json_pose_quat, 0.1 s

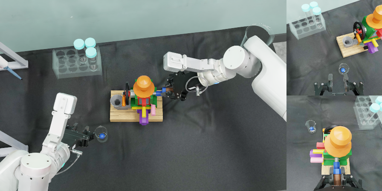R 553 -48 147, 13 70 -71, 99 -9 9, 16. L 447 203 173, 66 -27 -71, -38 -92 0, 24. Camera 86 69 1083, 44 -5 -90, -11 -99 0
{"right": {"position": [0.553, -0.048, 0.147], "rotation": [0.225, -0.670, -0.636, -0.311], "gripper": 0.016}, "left": {"position": [0.447, 0.203, 0.173], "rotation": [0.074, 0.905, -0.181, 0.377], "gripper": 0.024}}

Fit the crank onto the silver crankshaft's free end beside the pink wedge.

{"right": {"position": [0.554, -0.041, 0.147], "gripper": 0.000}, "left": {"position": [0.446, 0.203, 0.173], "gripper": 0.025}}
